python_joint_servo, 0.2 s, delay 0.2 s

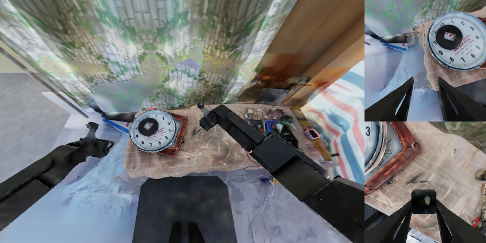R joints -23 20 43 -80 -30 2 70, 540 -117 119, 21 15 -97, 60 -80 1, 45. L joints -20 -55 -15 105 49 11 -34, 410 376 170, 55 -11 -83, -19 -98 0, 51. Torso joints 123. Base. Camera 217 24 700, 51 -1 -86, 0 -100 1
right.servo_j([-0.407, 0.353, 0.759, -1.389, -0.521, 0.028, 1.225])
right.gripper.move(0.045)
left.servo_j([-0.348, -0.956, -0.257, 1.834, 0.862, 0.188, -0.593])
left.gripper.move(0.051)
torso.move(0.123)
base.move(0.000, 0.000, 0.000)

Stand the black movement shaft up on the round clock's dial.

right.servo_j([-0.424, 0.236, 0.819, -1.364, -0.467, -0.008, 1.248])
right.gripper.move(0.034)
left.gripper.move(0.052)
base.move(0.000, 0.000, -0.001)
